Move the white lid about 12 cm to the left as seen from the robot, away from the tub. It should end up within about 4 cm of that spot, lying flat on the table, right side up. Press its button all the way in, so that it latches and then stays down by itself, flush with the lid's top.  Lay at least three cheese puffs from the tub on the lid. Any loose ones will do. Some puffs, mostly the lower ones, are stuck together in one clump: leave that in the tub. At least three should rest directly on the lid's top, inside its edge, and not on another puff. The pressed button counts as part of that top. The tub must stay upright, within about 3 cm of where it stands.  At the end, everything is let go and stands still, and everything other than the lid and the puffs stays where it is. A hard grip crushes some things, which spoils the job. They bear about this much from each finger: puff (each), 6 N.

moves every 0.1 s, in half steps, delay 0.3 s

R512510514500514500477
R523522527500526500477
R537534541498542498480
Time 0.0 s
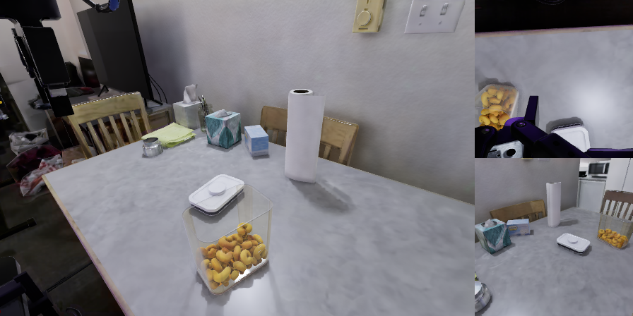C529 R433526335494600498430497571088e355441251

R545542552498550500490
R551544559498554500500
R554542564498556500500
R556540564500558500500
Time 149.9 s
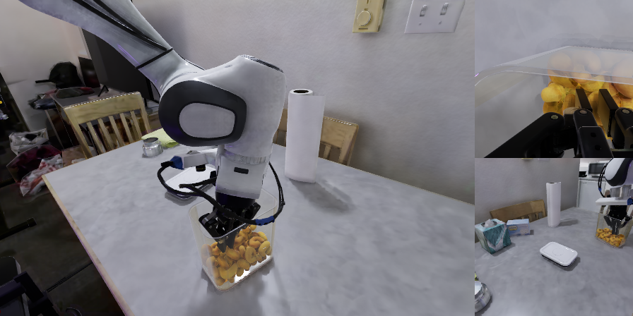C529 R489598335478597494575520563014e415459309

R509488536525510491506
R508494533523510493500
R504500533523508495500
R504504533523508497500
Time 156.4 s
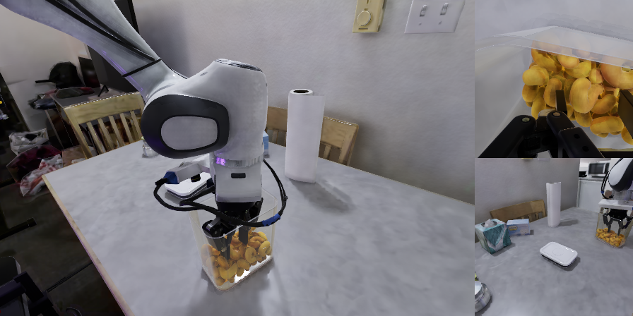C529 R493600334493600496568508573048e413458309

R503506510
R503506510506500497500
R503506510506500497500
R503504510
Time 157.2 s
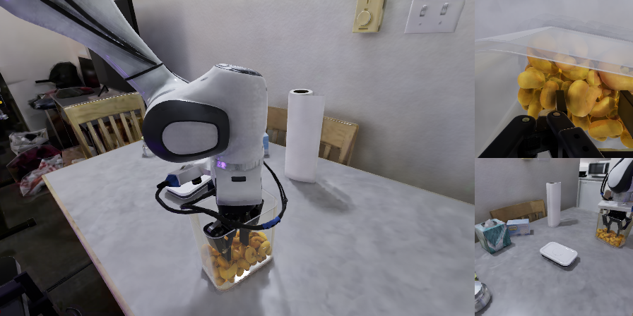C529 R494602335494600497568506573048e414459309

R496500497
R496500497
R496500497
R496498497
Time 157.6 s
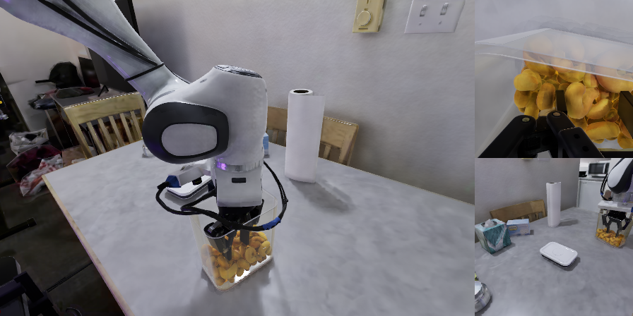C529 R494602336494600498568505573048e414459309

R496498499
R496498499
R496498499
R496498499
R496498499
R496498499
R496498499
R496498499
R496498499
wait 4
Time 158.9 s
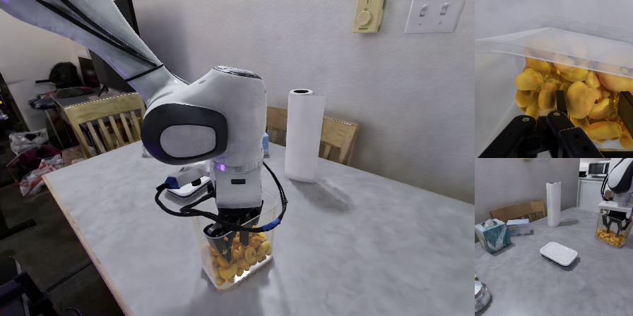C529 R494602335494600498568505573048e414459309

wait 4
R502498500500500500495
R502498500500500500495
R504496501
R504496501
R508494501500500498500
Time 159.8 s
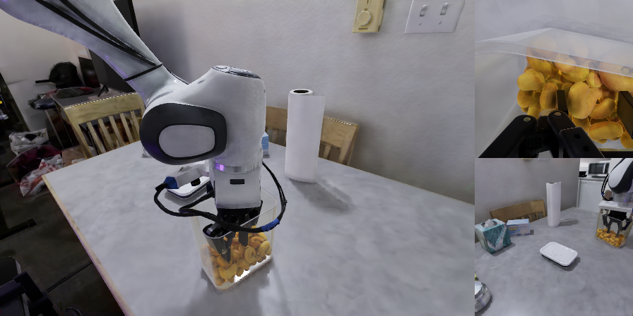C529 R494602335494600499568505573043e414459309

R510492501
R510492501
R512492502503500496500
R510494499
R510496499
R508496499
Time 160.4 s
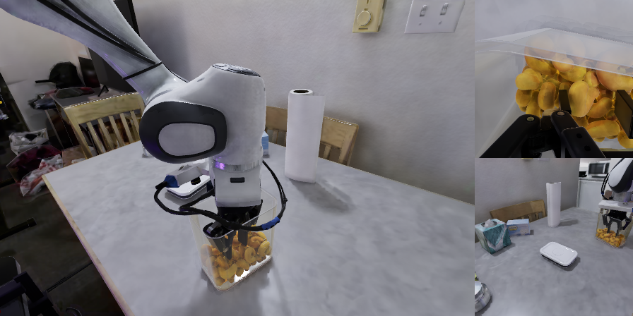C529 R494601336494600499568505573043e414458308

R508498497
R508498497
R506498497
R504500499
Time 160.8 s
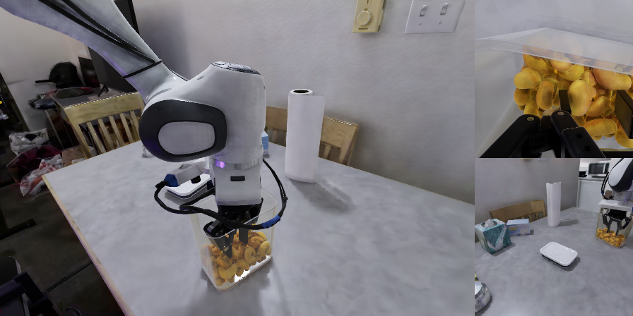C529 R494601336495600499568504574043e414458308

hold
hold
hold
hold
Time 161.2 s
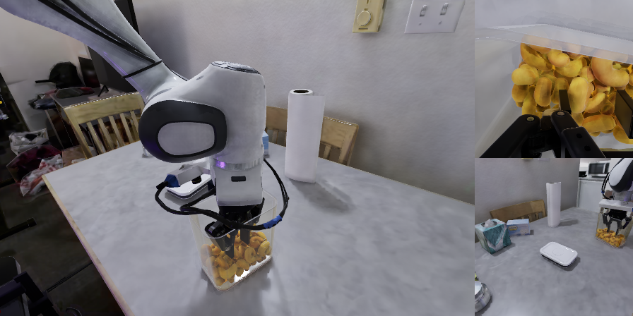C529 R495600336496600500568503573043e414458308

R500498500498502500495
R500496500498504498495
R500496500
R500496500498506498500
R500496500496506497495
R498498502496508497495
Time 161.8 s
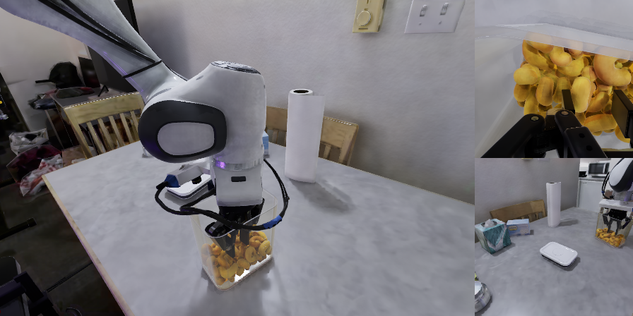C529 R495600336496600500568503573038e414458308

R498498500496508497500
R500498502496506497500
R500498500496504497495
R500498498496504497495
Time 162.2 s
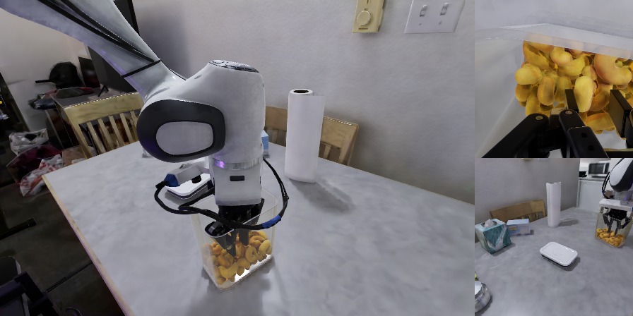C529 R495600336497600500570502572033e413458308

R501500496
R503500494
R503500494
R503500496
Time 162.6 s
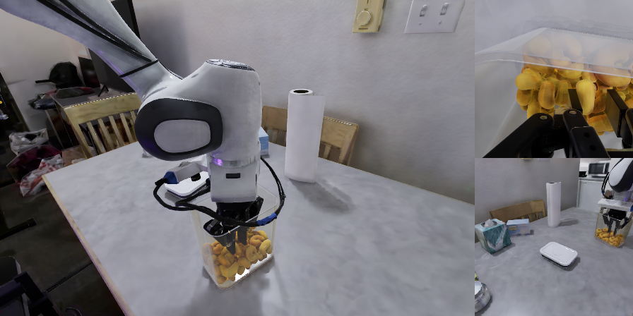C529 R495600336498600499572502570028e412458309

hold
hold
hold
hold
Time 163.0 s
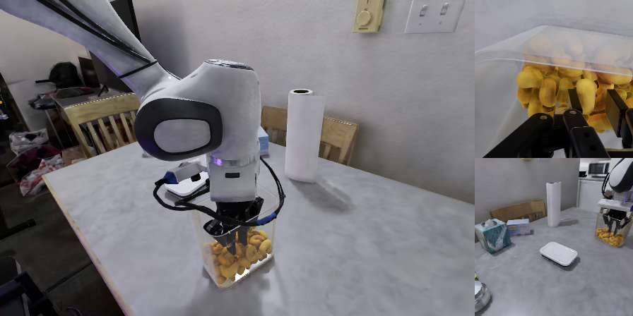C529 R495600336498600498572503570028e412458309

R498500502500502502500
R496500501499504506500
R494500503499504508500
R490500503501504510500
R489498505500504512500
R489498505500506512500
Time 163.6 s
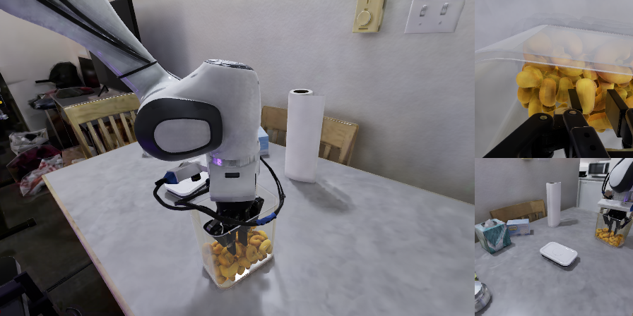C529 R495600336498600498572503569028e412458309

R493496507500506512494
R495496509500506512494
R495496509500504512500
R497498510502504512500
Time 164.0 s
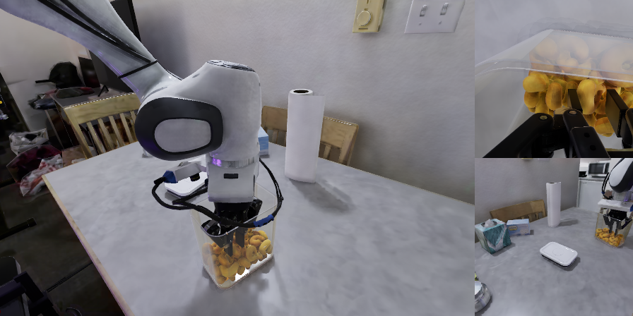C529 R493600335495600497574505568026e412458309

R499500508501504510500
R501500508501504508500
R501502508501502506500
R501502510501502506500
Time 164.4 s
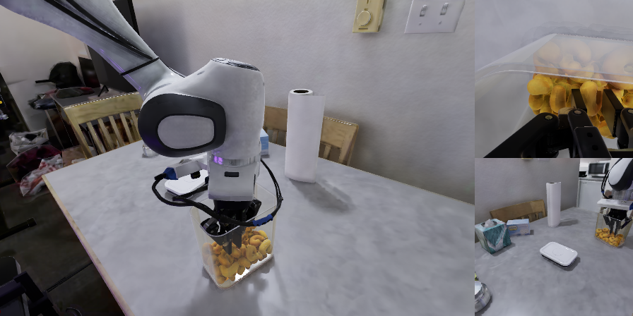C529 R492599335492600497574508566021e412458308

R503502508
R503504508
R503508506
R501510506
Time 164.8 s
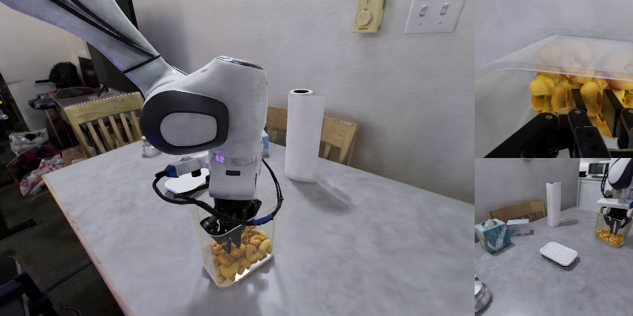C529 R492599336490599497575509566021e413458308

R499508506
R499504504
R499502504
R499502504
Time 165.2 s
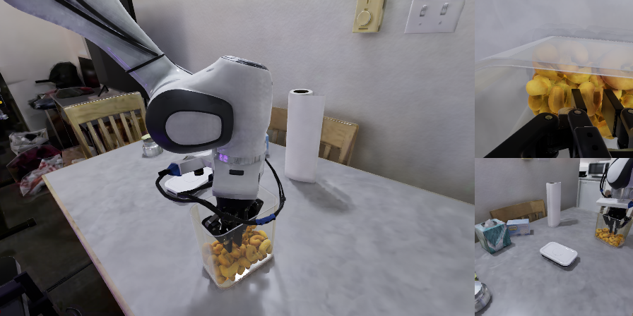C529 R493599336489599497575510565021e413458309

R499502504
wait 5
R498498500499498504500
R498494500497498508500
R498494502499498508500
R502494502499500506500
R504496503502500502526
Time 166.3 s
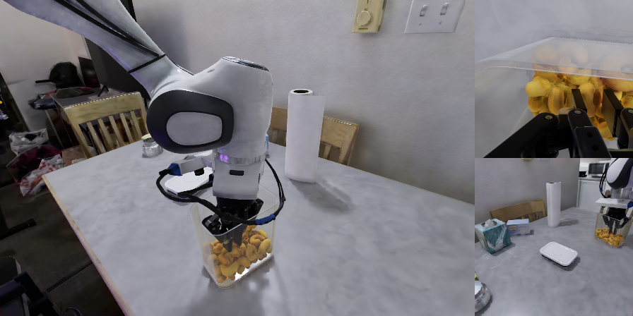C529 R492599337488599498575511565021e414459309

R504500503504500501526
R506502503506500497523
R508500501507498493513
R512500498507498491500
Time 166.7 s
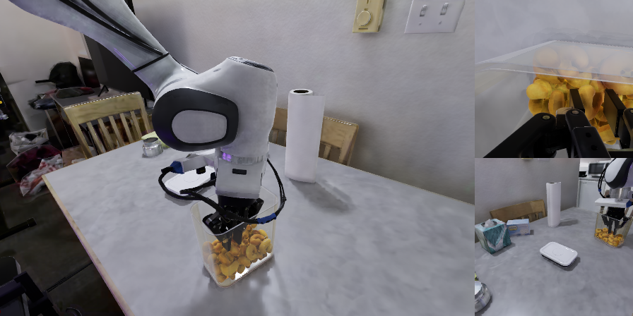C529 R492600338486599498575512565034e414459309

R509502493505498493500
R503504490503498494500
R502504488503498494500
R502504488503498494500
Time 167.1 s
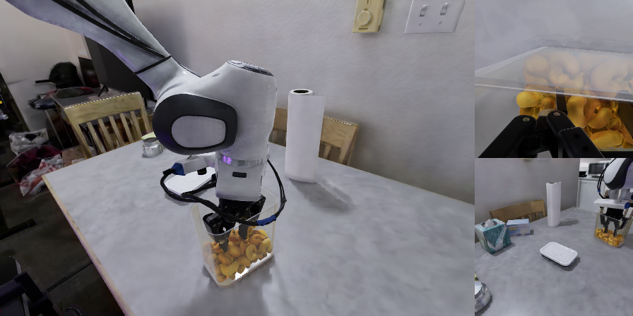C529 R493601340488599501576509565048e415460310

R502506488503498494500
R500506486501498494500
R500506486501496494500
R500504486
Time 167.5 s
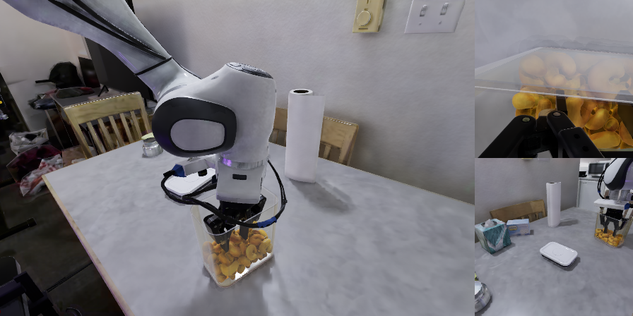C529 R493601340488599502576508565048e415460310

R500504486
R498504486
R498504486
R498504486
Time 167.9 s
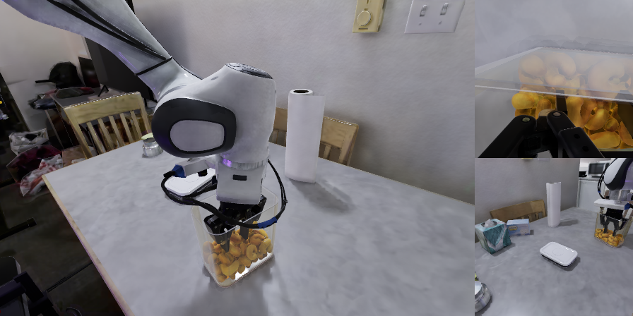C529 R493601340488599502576507565048e415460309

R498504486
R498504486
R498504486
R498500488
R499494490499496496500
R498490488
R498486488498496498500
R498484488
R498482486
R498482486
R498484486
R498484486
R498484486
R498484486
R498484486
R496486487
R495490489
R495496493
R496500497
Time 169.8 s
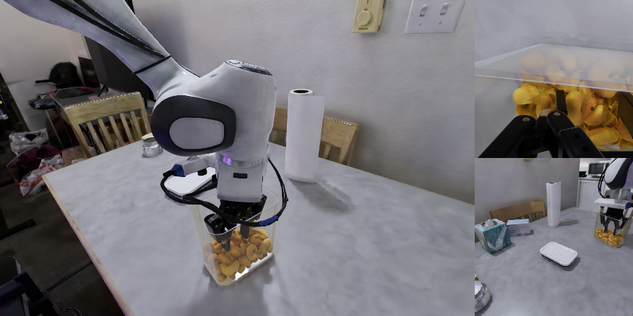C529 R494600339489599502575507566048e415459309

hold
R502504502
R504504503
R504502503
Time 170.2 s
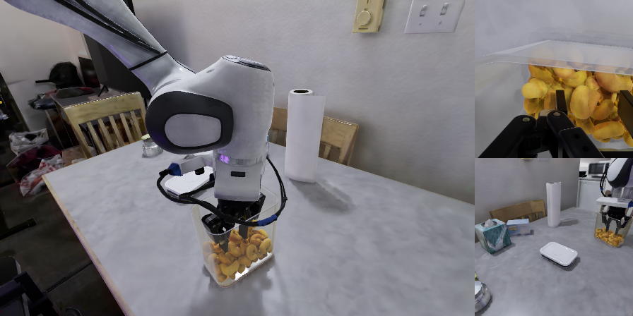C529 R493599338489599502574507566048e414458308

R504502501
R504504501
R504504501
R502504500
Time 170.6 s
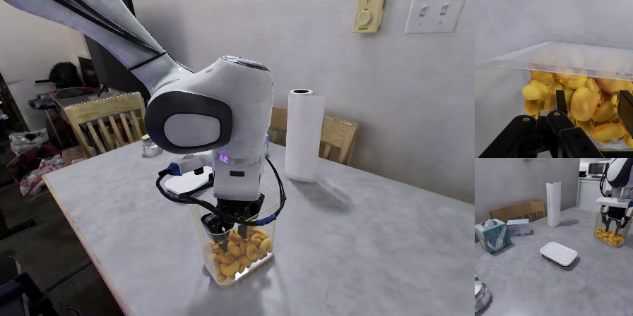C529 R493599338489599502574507567048e414458308

R502504500
R502504500
R502504500
R502504500
R502504500
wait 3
R501498504
R501498504
R500496502498504502474
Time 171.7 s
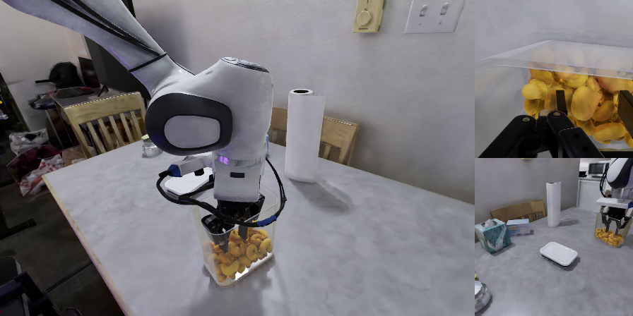C529 R493599338489599501574507567048e414458308

R498494500497506504474
R496492499495512505477
R492490499495516509487
R490490499492518511500
R488492500490518513500
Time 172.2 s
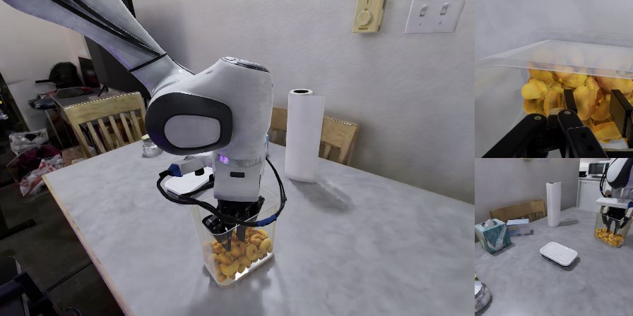C529 R493599338489599501575507565025e414458308

R490494499490518513500
R490498499490516511500
R492500497493512509500
R494500497493508507500
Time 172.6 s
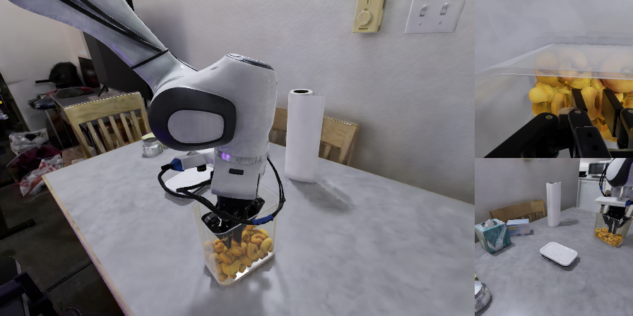C529 R492598338486599500580512559021e414459309

R494498497495504505500
R494496497495502505500
R494496497495502505500
R496496499
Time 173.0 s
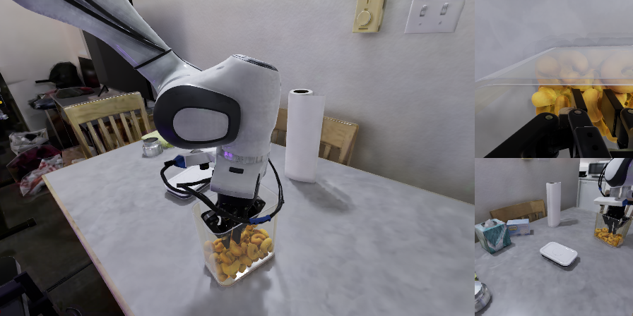C529 R492599338484599499582514555021e414459309

hold
hold
hold
hold
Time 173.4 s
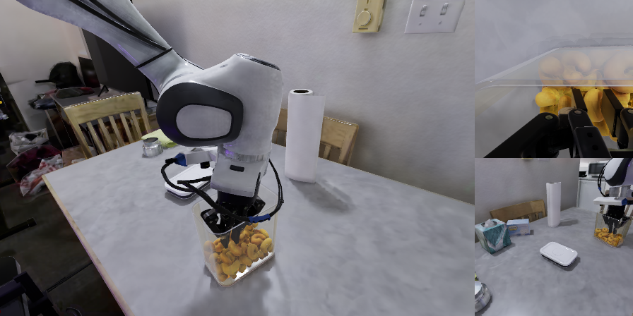C529 R491598338482598497582517554021e414460310

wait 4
R500502500
R500506500
R500510500
R500512500
R500512500
R502512502
R503510504
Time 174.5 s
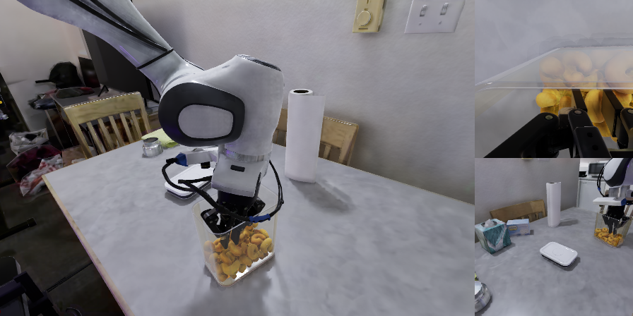C529 R491599337481598497582518554021e415460310

R503510504
R503510504
R503508504
R503508506
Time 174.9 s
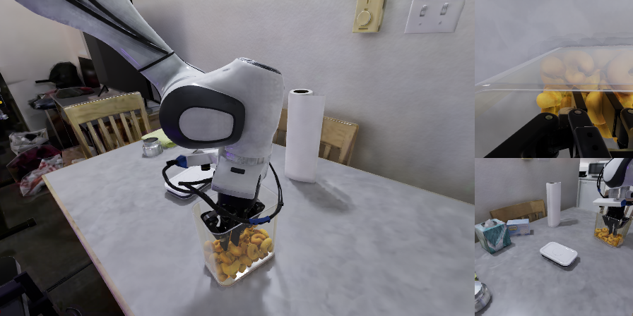C529 R491600337481598496582518554021e415461310

R503506506
R503504506
R503504506
R503504506
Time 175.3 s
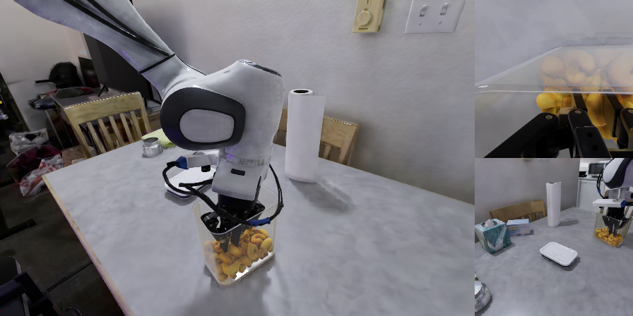C529 R491600337481598496582518554021e415461311

R503504506
R501504506
R499502504
hold
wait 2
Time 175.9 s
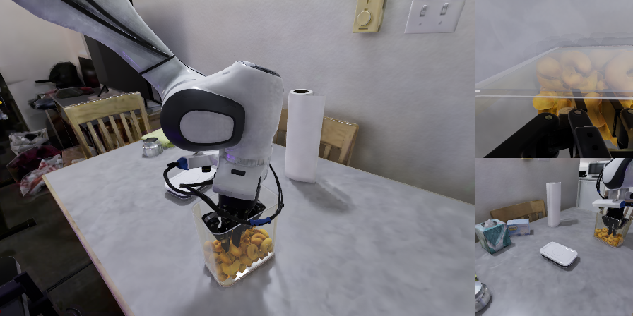C529 R491601338482598496582517554021e415461311

hold
hold
hold
hold
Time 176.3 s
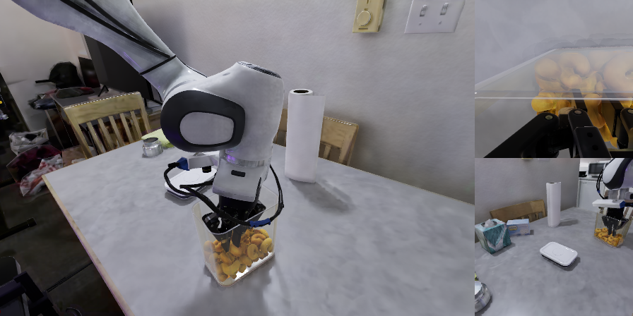C529 R491601338482598497583517554021e415461311

hold
R498498502
hold
hold
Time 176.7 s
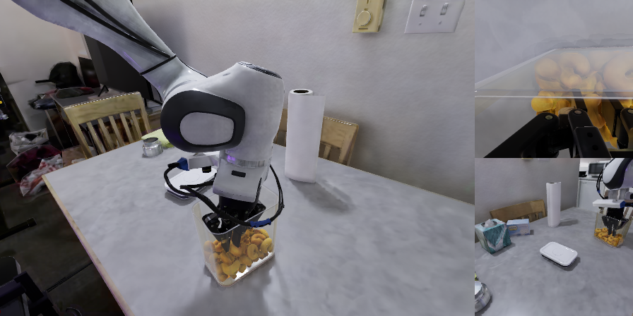C529 R491601338482598497582517554021e416461311

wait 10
R498498502500500500495
R498498502500500500495
hold
hold
hold
hold
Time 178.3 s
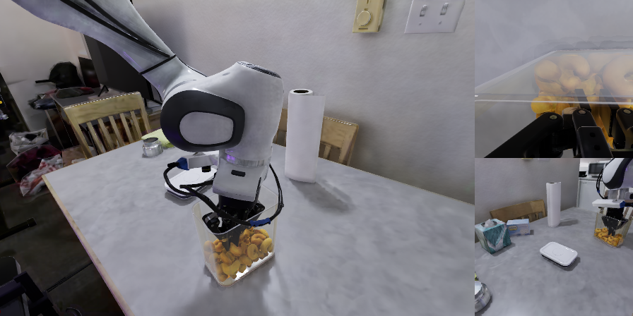C529 R491601338482598497582517555016e415461311

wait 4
R499498496
R497496496
R497492494498500502500
R495490493
R495488493497500504500
R493486491495500505500
R493486491495500505500
R497486492495500505500
